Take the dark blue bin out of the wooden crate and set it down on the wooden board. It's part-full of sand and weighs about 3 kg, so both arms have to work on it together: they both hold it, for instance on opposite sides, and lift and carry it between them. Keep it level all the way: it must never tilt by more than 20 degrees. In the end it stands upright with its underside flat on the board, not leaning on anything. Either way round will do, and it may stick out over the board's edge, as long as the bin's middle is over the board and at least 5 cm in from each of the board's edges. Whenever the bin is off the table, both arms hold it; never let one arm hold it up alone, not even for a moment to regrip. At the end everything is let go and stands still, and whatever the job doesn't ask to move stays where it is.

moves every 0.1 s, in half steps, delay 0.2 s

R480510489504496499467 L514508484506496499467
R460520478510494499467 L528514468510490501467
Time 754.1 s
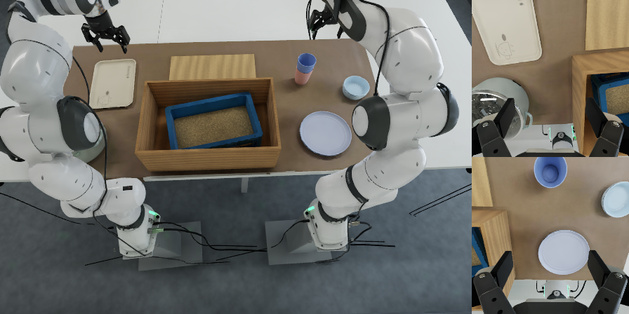C564 R580675453501600499600499505088e594627337 L384685445496600497600503495087e393628328

R438530465514492498469 L545522449514488500468
R428534448514492498486 L561522430516486500486
R426536436514494498500 L565522418516488500500
R450524447512496498500 L548514428514490500500
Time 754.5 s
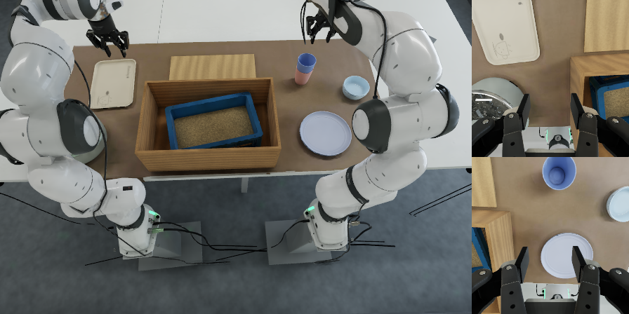C564 R575678453501600501600499508055e594627335 L386687444496600499600504497054e393627326

R454526448512498498500 L546516429514490500500
R450528451514498498500 L546520431516488500500
R440536448514496498500 L554526427516488498500
R453528456512498498500 L544520439514490498500
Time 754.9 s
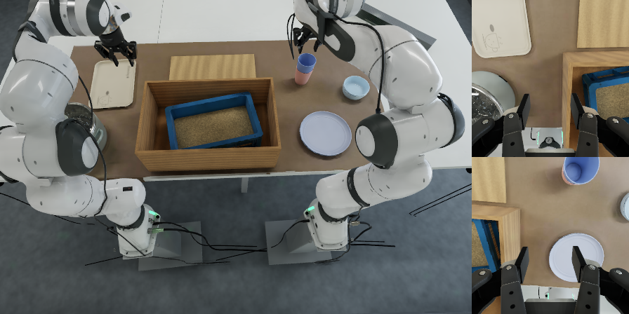C564 R564682446501600505599498512055e593625327 L394689436496600503600504502054e396626314

R451528455512498498500 L545520435514490500500
R449528455514498498500 L547520433516488500500
R440532450516496498500 L554524427516488500500
R455526458512498498500 L544518439514490498500
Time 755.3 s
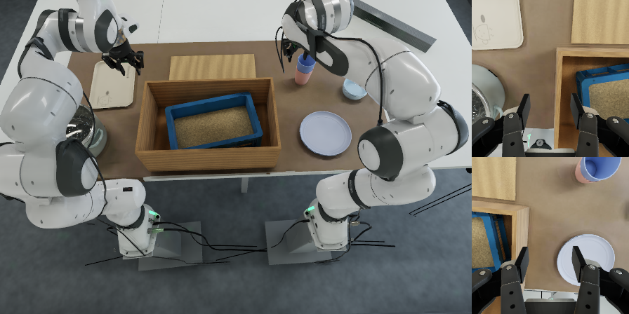C564 R554687440501599510599497515055e593625320 L401693427496600508600504506054e398627302

R455528456512498498500 L543520437516490500500
R453528456514498498500 L543524437516488498500
R443534454516496500500 L551530432518488499500
R458526462514498498500 L538524444516490500500
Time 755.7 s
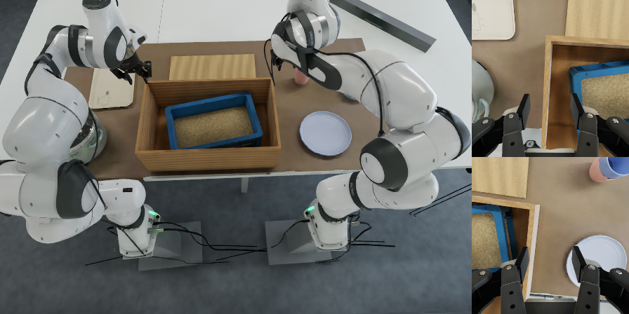C564 R545692434501599514598496518055e593625315 L408697420495599512599504511054e400629292

R458532460514498498500 L538526442516490500500
R458536462514498498500 L538530440516488498500
R449544459516496498500 L545538435518488497500
R465534467514498498500 L533530447516490500500
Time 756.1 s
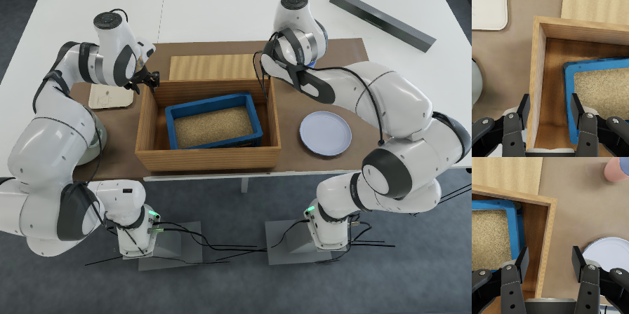C564 R536697429501598518598495520055e593626311 L415701413495599516599503515054e401632283

R467540468514498498500 L531536447516490500500
R469544470516498498500 L531542449518488499500
R463554469518496495500 L535552446518488499500
R474542474516496496500 L526540456516490500500
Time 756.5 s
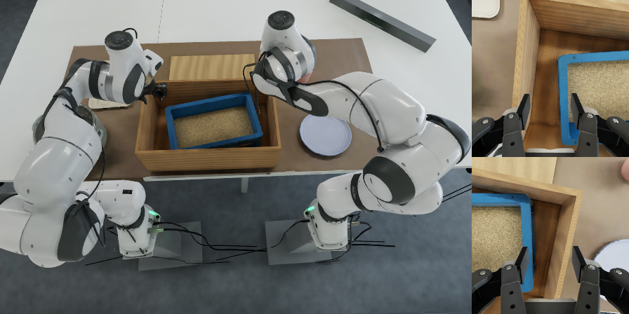C564 R527704424500598522597495523055e592626309 L421707406494598520598502519054e401636275

R478550475512498496500 L520546459514492500500
R481558481510500499500 L519552463512494498500
R479566483508502499500 L519560465510496499500
R484556488506502497500 L516550469508496499500
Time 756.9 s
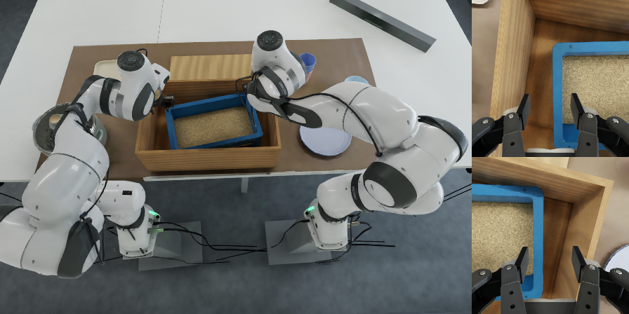C564 R521713419500597526597494525055e591626308 L426715400493597523597502522054e401639269

R487554494506502497500 L509546476508498499500
R488550502 L506538483510498499500
R491548505 L502534488510496499500
R493546507 L503530490508496499500
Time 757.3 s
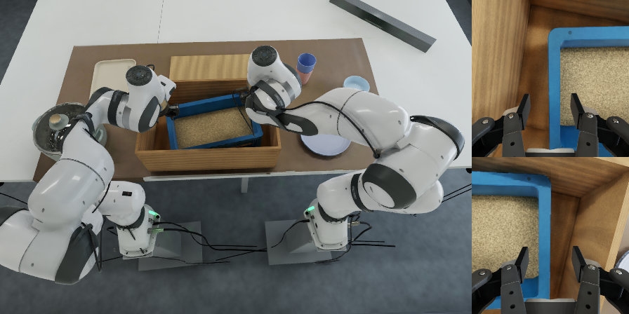C564 R519721416501596527597493524055e590626309 L428724397493597523597502522054e401640267

R495538509 L503524490508496499500
R495532509 L505518491508498497500
R495526509 L505516493508498497500
R495524509 L505516493508498497500
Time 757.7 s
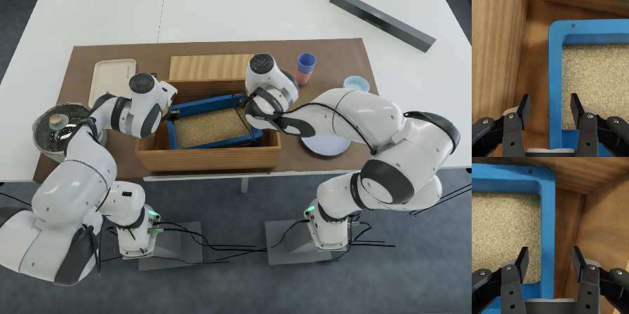C564 R518727415501596527597493524055e589626311 L428729396492597524597502523054e401640267

R497524508 L505516493506498499500
R497524508 L505516495506498499500
R499518510 L507512495506498499500
R499514510 L508506497506498497500
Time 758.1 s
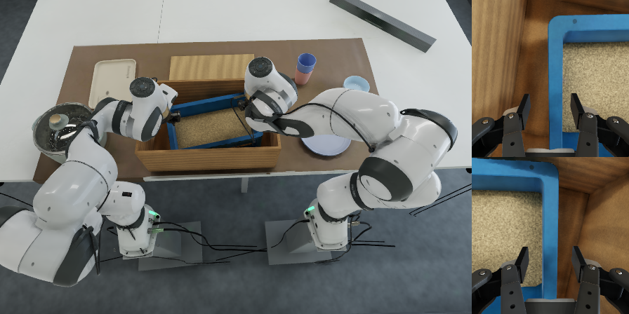C564 R517730415501596527597493524055e589626312 L428732395493597525597502522054e401640267

R500508512 L506504497506498497500
R500506512 L506502499506496497500
R500504512 L506500499506498497500
R500504512 L506500499506498497500
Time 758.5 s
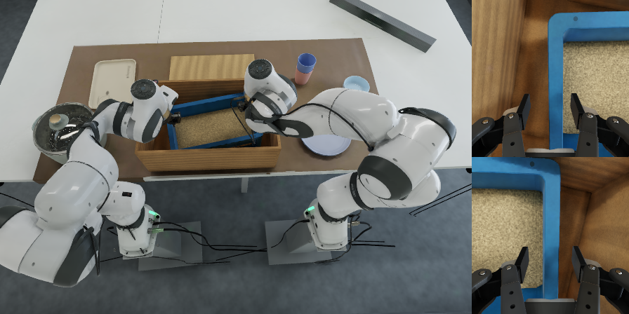C564 R517731415501596527597493524055e588626313 L428733395492597525597502522054e401640267

R501506510 L506500497
R501506506 L501500496
R501504504 L499498496
L495496497
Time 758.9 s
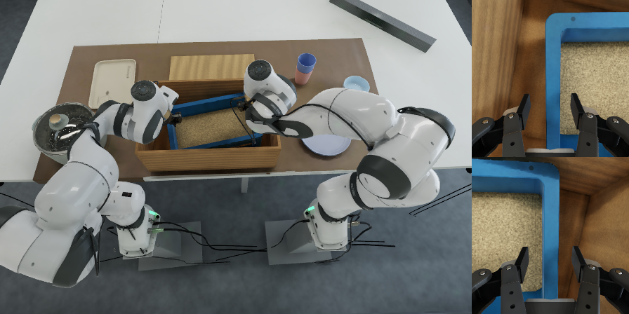C564 R517732416501596529597492524055e588626313 L429733395494596526597500523054e401640267

L496494499
L496494499
L498496498
hold
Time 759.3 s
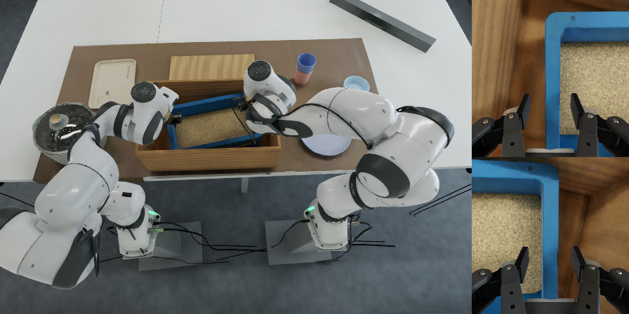C564 R517732416501596529597492524055e588626314 L429733395494596527597500523054e400641266

hold
hold
hold
hold
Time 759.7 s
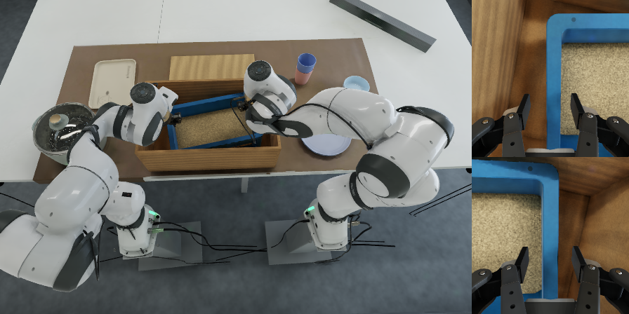C564 R517732416501596529597492524055e588626314 L429733395493596528597500524054e400642265

R502514500502500500500 L502518500500500502500
R502528502506498501500 L502532500502500502500
R504540499506498501500 L504542501506498501500
R504538497 L503534504
R504536497 L505532503
R502530502 L507528505
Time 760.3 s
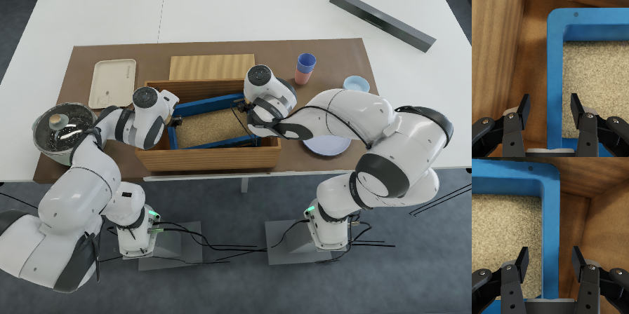C564 R517734417501595532597491524055e588626314 L429735394492595529597501524054e401642265

R502526502 L509526505
R502526502 L509528507
R502524502 L511528506
R500524500 L513530506
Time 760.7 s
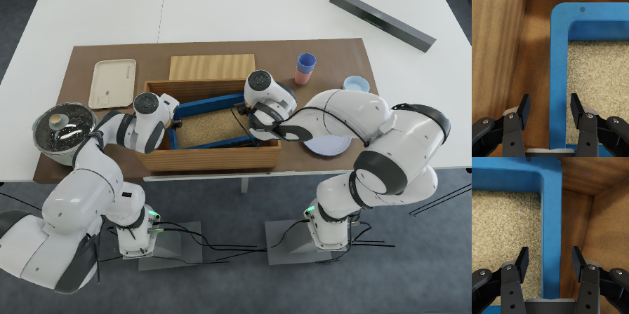C564 R517739416501595532597491524055e587626316 L428739394491595531597501524054e402642265

R500526500 L515532506
R500520500 L515528506
R502516502 L517524506
R502510502 L517520508495502497500
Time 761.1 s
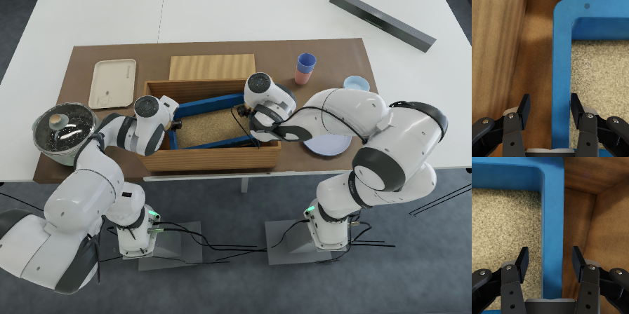C564 R517742416501595532597491524055e586626318 L427741394491594532597501525054e402642265

R502506502 L517516508
R502506502 L517516508e511480531
R502506500500500500460 L517516506495502497460e511480531
R502506500500500500460 L515514506494502499460
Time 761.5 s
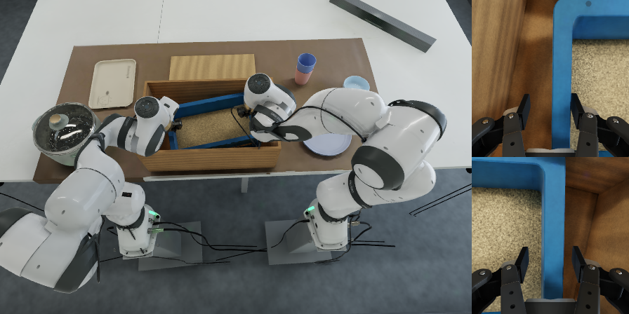C564 R517742416501595532597491524055e586626319 L427742394491594532597500525054e402641266

R502506500500500500460 L509510505494502501460
R502504500500500500465 L507506507496500501464
R498502498500500500477 L494506503494498501478e508492515
R498502498500500500477 L494506503494498501478
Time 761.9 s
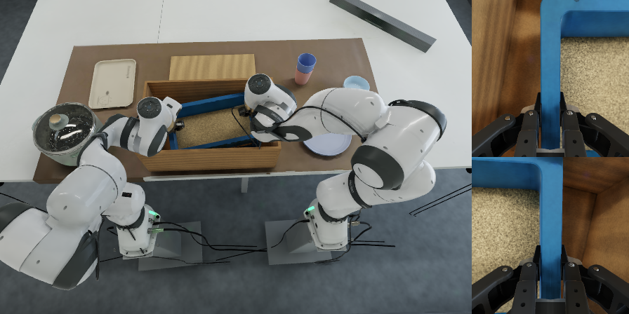C564 R518743416501595532597491524024e586626319 L430743394493594532597499523022e402640267

R498502498500500500477 L494506503494498501478
L494506503
L494506503
L494506503
L494506503
L494506503
L494506503
L494506503
L494506503
L494506503
L494506503
L494506503
L494506503
L494506503
L494506503
L494506503
L494506503
L494506503
R498476500 L497480507
R500448500 L499452508496500501490
R498416488500510500490 L493420521496508501490
R498382474500518500490 L487386534498518500490
R496340458502526500490 L480344557502530502490
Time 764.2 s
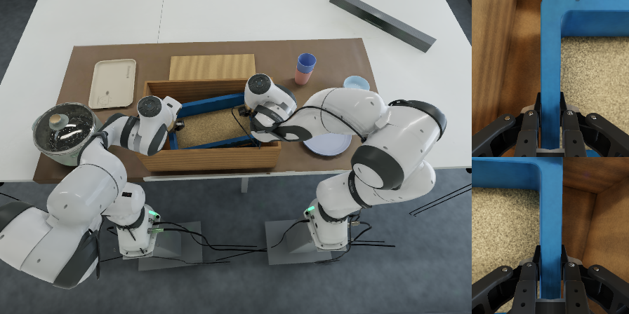C564 R518743416501595532597491524024e586626319 L430743394493595531597499524022e402640268

R497346468506522501490 L484352559508526501490
R498324462510526503490 L486328567510530503490
R500358470510518503490 L491358552512522502490
R496340472509514505490 L492336542510518503490
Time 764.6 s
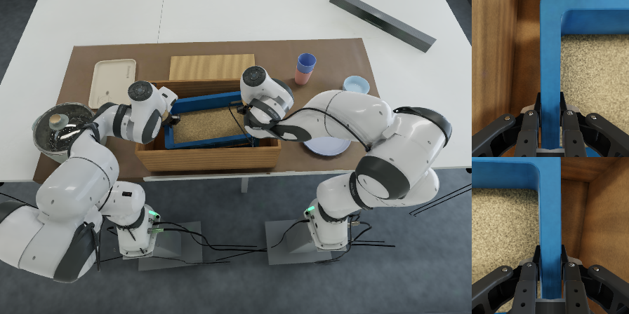C564 R517735412505596528598490515024e587626314 L428736397496597526599500516022e401639269

R495368481507508505490 L492362531511512504490
R493342483505508505490 L492334529511512504490
R492366487505504505490 L492356525513508504490
R492338489505502505490 L491328522513506504490
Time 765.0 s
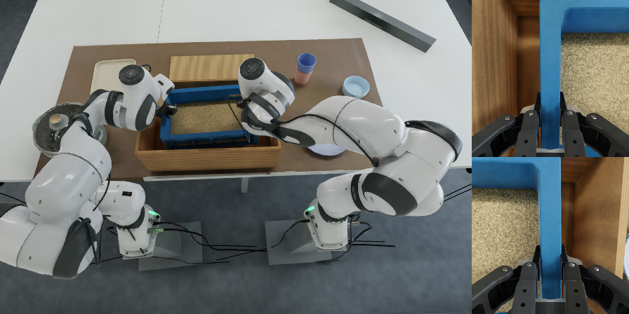C564 R517721409509595529599489506024e590627305 L428723401499597526600499508022e400638270

R493364491505500507490 L492352517515506504490
R493338491503498508490 L492324515515504504490
R492362489503498508490 L494348511515504504490
R490348516503496508490 L491334536513504504490
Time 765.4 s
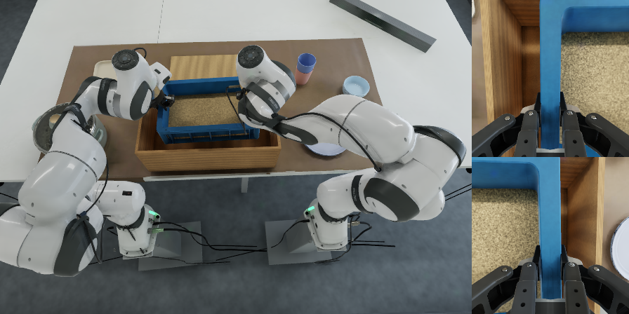C564 R518709410511595530599488503024e590627302 L428712403499597525600499506022e400638270

R490374514503496508490 L489358534513504504490
R487360538503496508490 L488344558512504502490
R489382532503496506490 L489368552512504502490
R486394555501494506490 L488382572510502503490
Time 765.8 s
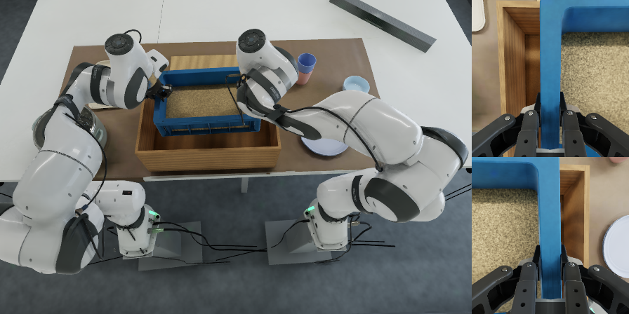C564 R518698412510595530599488502024e591627303 L428700406499596526600500506022e401638271

R484408573501494506490 L487394589510502503490
R485414591503494504490 L485400603510502503490
R485418577503494504490 L485406591510502503490
R486422583505494503490 L486410599512502502490
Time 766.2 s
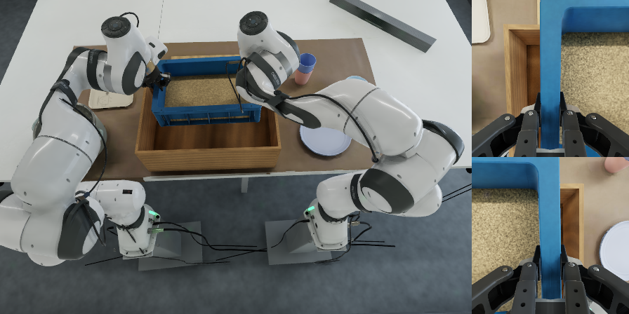C564 R517692419509595530599490502023e589627307 L428694413499596526600500505022e402634278

R486424587505494503490 L487412605512502502490
R488422595505494503490 L488410613514502502490
R489422578507494503490 L490410595514502502490
R490424582506494501490 L490410598515502504490
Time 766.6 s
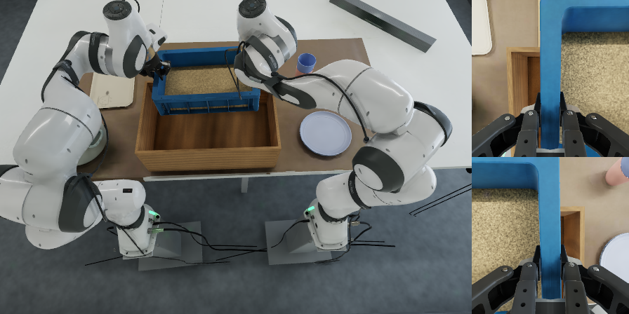C564 R516691430509595529600490502023e587626318 L427693425499597525600499505022e402630290

R490424586506496501490 L491410602515502504490
R490424595506496501490 L490408611517502504490
R491424578504496501490 L492410594517502504490
R492424582504496501490 L490410598515502504490
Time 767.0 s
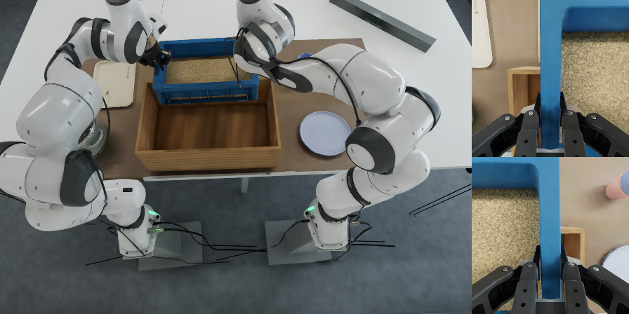C564 R515690442508595529600491502023e585626329 L426693437500597524600499505022e401627303

R490426586504494501490 L491410602515502506490
R490424596506494501490 L490406611515500506490
R492424580506494501490 L491408592515500506490
R492424582506494501490 L490408595515500506490
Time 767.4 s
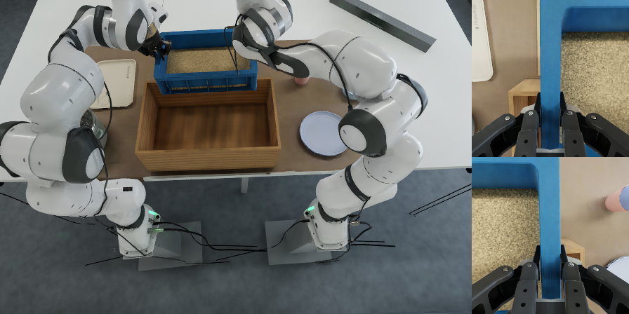C564 R515690454508596528600491502023e583629340 L425692449501597525600498504022e400627315

R490424586506494501490 L490408596515500504490
R489422593506494501490 L487406605515500506490
R489424576506494501490 L486406587513500506490
R487432579506494499490 L485416589513500506490
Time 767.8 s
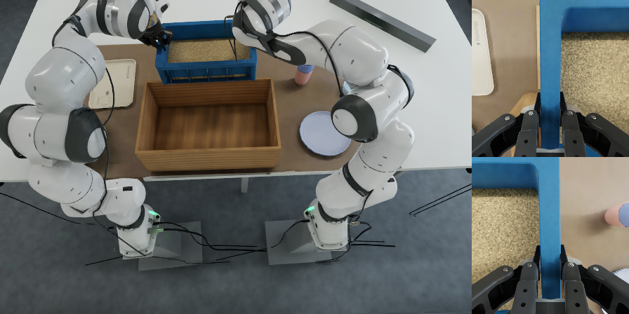C564 R515689466508595529600491501023e582633351 L425692461501597526600498504022e398628327

R486440583506492499490 L483424591511498504490
R485444589506492499490 L482428598511498506490
R486442573506492499490 L484424581511498506490
R487462563506494499490 L484444573511498506490
